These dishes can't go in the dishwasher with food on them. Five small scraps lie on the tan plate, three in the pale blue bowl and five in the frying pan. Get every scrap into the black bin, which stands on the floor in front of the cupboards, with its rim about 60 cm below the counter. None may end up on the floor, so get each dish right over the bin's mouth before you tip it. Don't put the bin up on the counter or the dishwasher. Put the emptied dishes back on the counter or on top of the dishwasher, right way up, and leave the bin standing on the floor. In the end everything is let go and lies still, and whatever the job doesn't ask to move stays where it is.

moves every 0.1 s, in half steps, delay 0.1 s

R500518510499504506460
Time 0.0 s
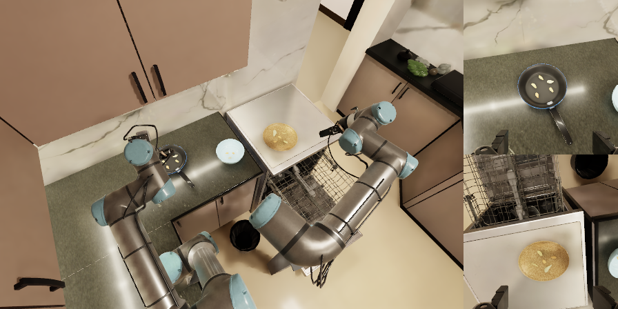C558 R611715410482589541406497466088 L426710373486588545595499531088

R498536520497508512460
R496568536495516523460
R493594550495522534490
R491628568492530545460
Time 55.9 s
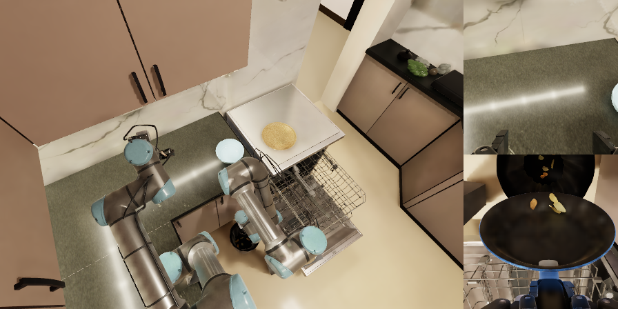C558 R549899364544587523452501588029 L426710373486588545595499531088

R421468458525500460490
R425468461525500462490
R433470467521498468490
R444472474518498473490
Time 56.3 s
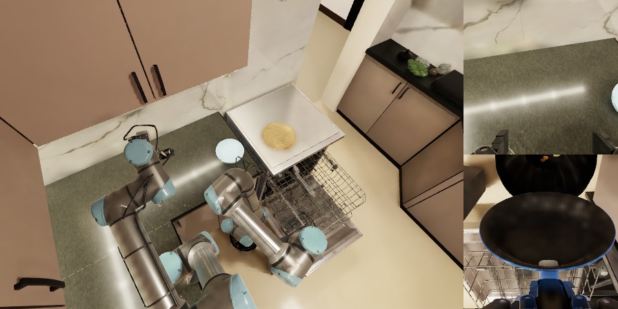C558 R540896359558576530453501588029 L426710373486588545595499531088

R461478483512498482490
R473484490508498490490
R484490497505498495490
R490494498
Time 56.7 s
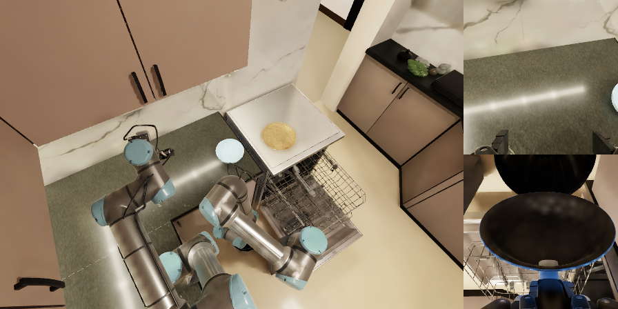C558 R535894357564569535452500588029 L426710373486588545595499531088

R494496501
R496498501
R496498501
hold
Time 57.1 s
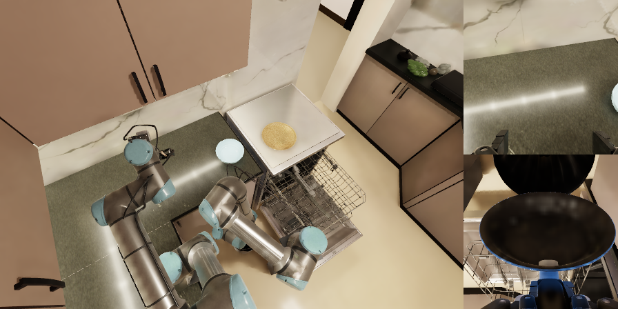C558 R534893357564568536452499588029 L426710373486588545595499531088

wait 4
R494482499491500502490
R489464496484500507490
R479434491472498514490
R472410488464498523490
R463380484454494533490
R453356482446492540490
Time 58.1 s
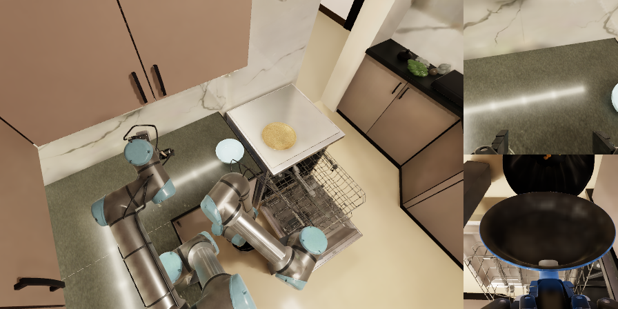C558 R531886356560574529451505587029 L426710373486588545595499531088

R447336478440488548490
R443324478437486554490
R442314475438484560490
R442310475439484565490
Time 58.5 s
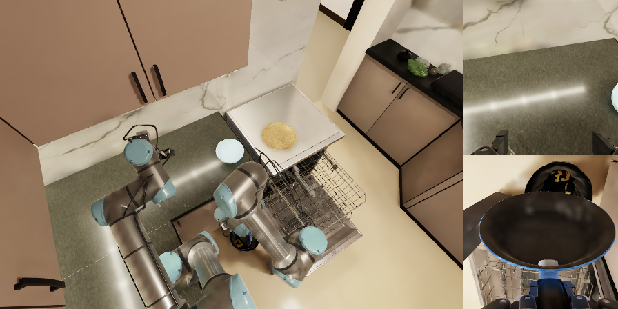C558 R525868354544589512446516582029 L426710373486588545595499531088

R440304475442482569490
R440300475443482574490
R438298476446484578490
R435294478450486581490
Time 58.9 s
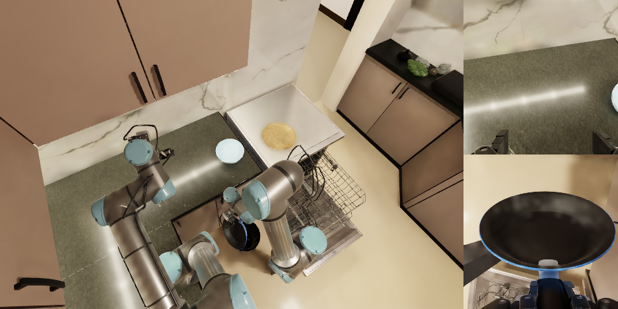C558 R518844351518598490435520573029 L426710373486588545595499531088

R430292483453490584490
R424292490457496587490
R407298513463510586490
R392306534467524585490
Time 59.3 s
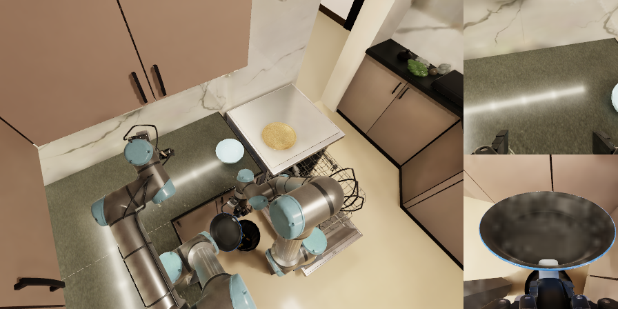C558 R509820349485594469426510567029 L426710373486588545595499531088

R369334566471544576490
R351360591474560564490
R339392612477572550490
R330418625477580538490
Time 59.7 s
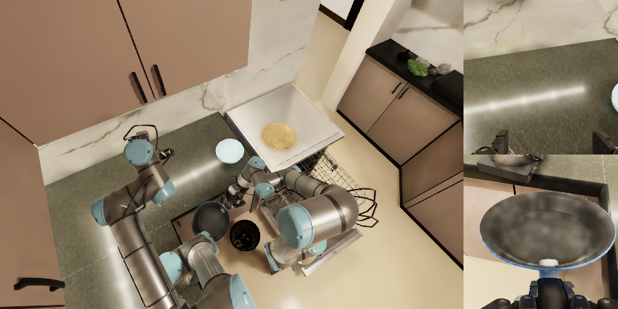C558 R497801353455581463434498575029 L426710373486588545595499531088

R331442627480580526490
R336458624482578519490
R341470621485578513490
R344478618490578510490
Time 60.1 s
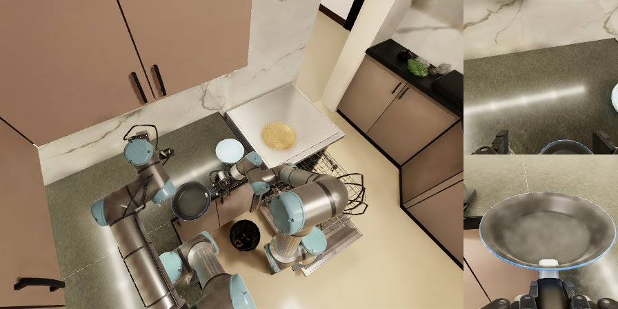C558 R477792369434571476462497593029 L426710373486588545595499531088

R341488619494580509490
R341496621496584509490
R341506621499588512490
R341516621501590515490
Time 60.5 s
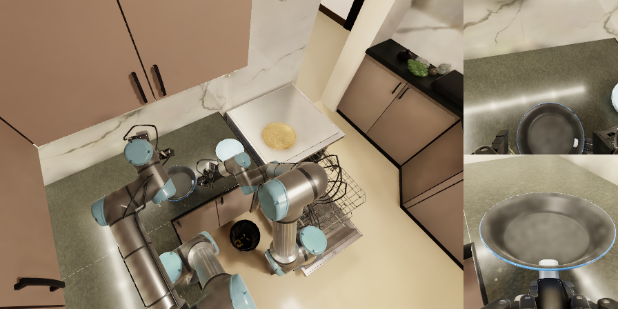C558 R456790386427568500499500600029 L426710373486588545595499531088

R351536611503588515490
R363554601503584515490
R395576578502566511490
R423594555501548506490
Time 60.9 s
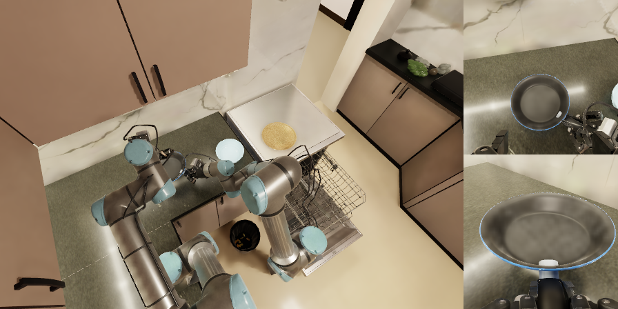C558 R438794400429565527535499594029 L426710373486588545595499531088

R454598533498530502490
R474596517497516497490
R488580508497508495490
R493564503497504495490
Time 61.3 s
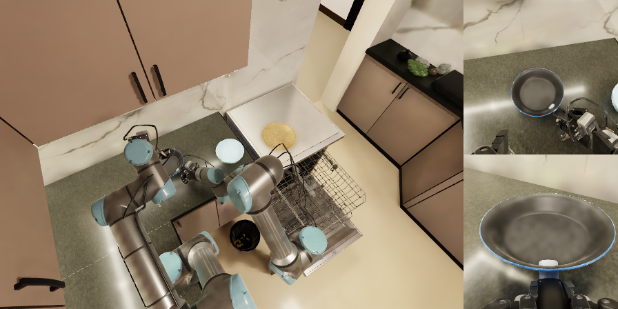C558 R431804405433564538549500587029 L426710373486588545595499531088

R496544501
R498528500
R500518500
R500512498
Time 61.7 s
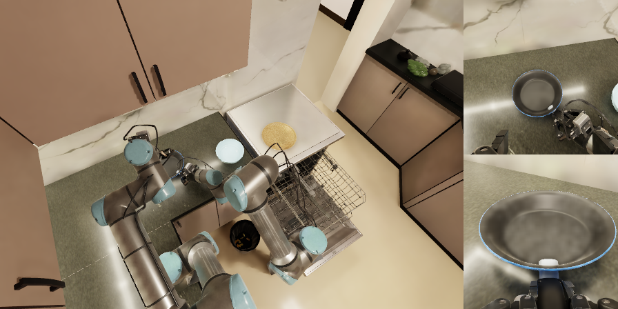C558 R430811405435565538550500586029 L426710373486588545595499531088

R500508498
R500506498
R500504498
hold
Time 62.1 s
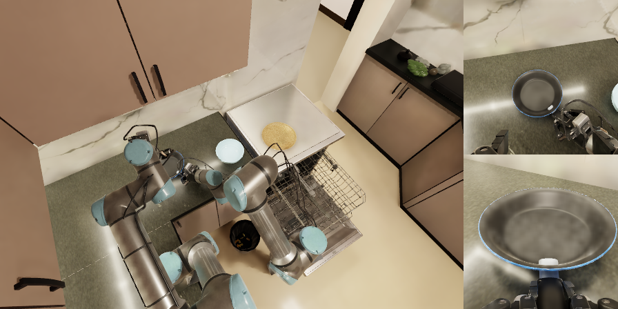C558 R431811405435566538550500586029 L426710373486588545595499531088

hold
R500500500500500500524
R500498500500500500524
R500498500500500500524
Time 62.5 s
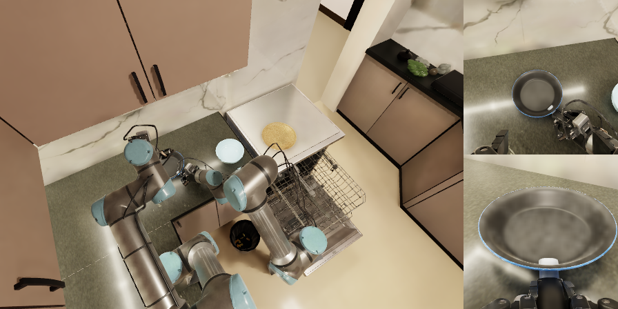C558 R431812405435566538550500586029 L426710373486588545595499531088

R500496500500500500524
R507480495500500500519
R514464493
R523434487
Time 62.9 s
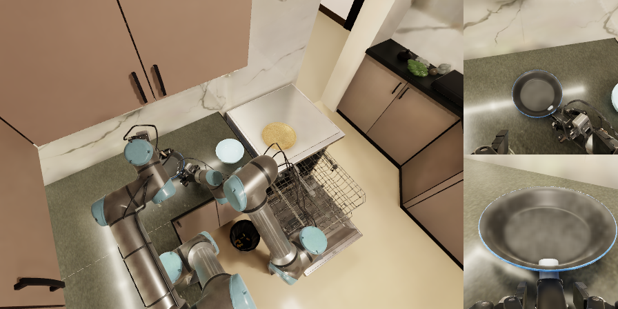C558 R431812405435566538550500586052 L426710373486588545595499531088

R532412482
R532404484
R532400484
R530416486
